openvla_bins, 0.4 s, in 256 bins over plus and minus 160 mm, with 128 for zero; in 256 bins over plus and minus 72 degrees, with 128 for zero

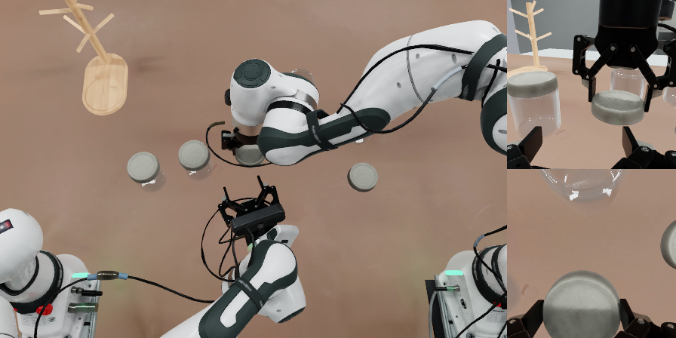R -9 -47 1053, 0 38 92, 100 -4 2, 83. L -32 35 1016, -31 -79 53, 95 -32 8, 89. Camera 1042, -1 -36 -93

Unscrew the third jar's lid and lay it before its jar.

128 136 149 128 128 128 123 95 132 127 128 125 121 255
